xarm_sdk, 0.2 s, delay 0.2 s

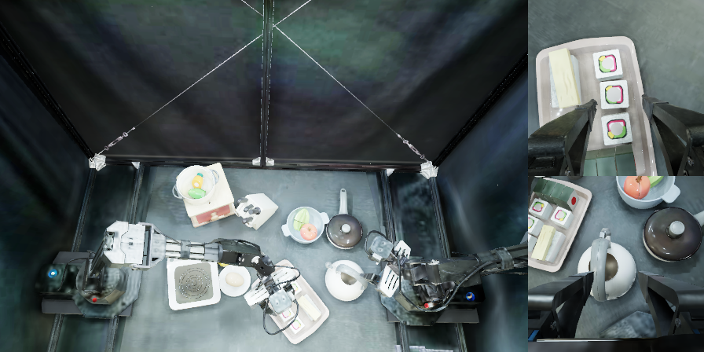R 40 -304 149, 24 52 -82, 87 -50 -6, 50. L -64 -64 73, -49 -39 -78, -55 83 -6, 45. Camera -222 1 1247, 44 0 -90, 2 -100 2
right.set_servo_cartesian([39.9, -304.2, 149.3, -176.1, -34.7, 58.0])
right.set_gripper_position(711)
left.set_servo_cartesian([-63.9, -64.1, 73.1, -175.6, -38.5, -149.0])
left.set_gripper_position(647)

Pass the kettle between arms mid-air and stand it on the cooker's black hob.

right.set_servo_cartesian([4.5, -305.2, 151.4, -180.7, -29.9, 59.7])
right.set_gripper_position(694)
left.set_servo_cartesian([-46.9, -32.9, 103.9, -165.7, -30.9, -166.1])
left.set_gripper_position(635)
